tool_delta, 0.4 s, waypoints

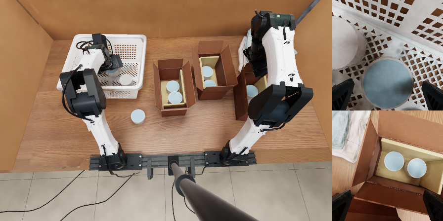R 390 570 402, 41 91 4, 18 -4 -98, 90. L -308 732 520, -13 92 37, 93 -1 36, 90. Camera 790, 0 94 34, 100 0 0

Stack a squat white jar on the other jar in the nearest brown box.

R444460474514495464501 L492497514502497500501
